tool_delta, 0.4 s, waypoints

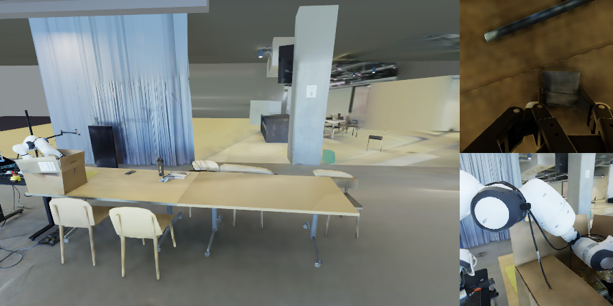R -1974 1102 2402, -16 99 3, 40 4 91, 37. Camera 1130, 0 27 96, 100 0 0

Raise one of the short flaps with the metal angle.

R499499501502499500463
